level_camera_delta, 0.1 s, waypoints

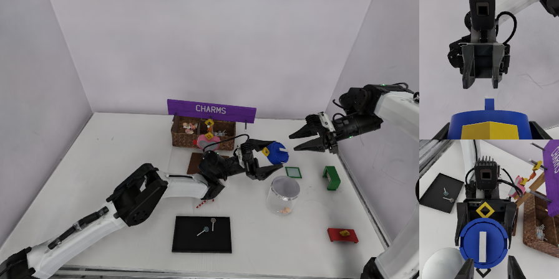R 250 439 482, -86 50 5, -14 -35 93, 30. L 201 490 487, 87 -49 -8, 11 35 -93, 68. Camera 691, 1 67 75, 100 -2 0

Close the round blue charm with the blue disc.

R501494497499497500499 L499501503500500500487
